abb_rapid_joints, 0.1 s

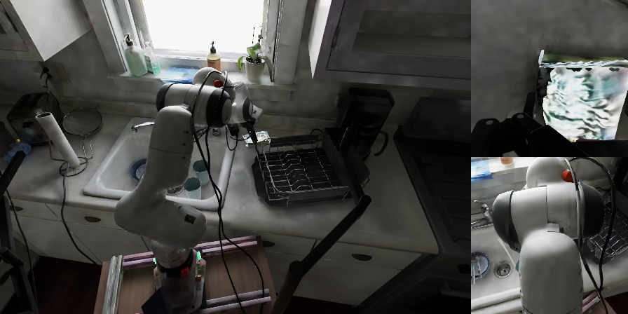R joints -27 38 -6 -100 -16 146 68, 583 -400 203, 2 -26 -96, 100 9 0, 84. Camera -383 -137 1094, 69 -12 -72, -17 -98 0
MoveAbsJ [-27.1,38.5,-5.6,-99.6,-16.3,146.4,67.6], vmax, fine, tool0;
g_MoveTo 83.6;

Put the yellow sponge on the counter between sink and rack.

MoveAbsJ [-27.2,37.4,-5.4,-99.6,-16.1,145.3,67.2], vmax, fine, tool0;
g_MoveTo 82.8;
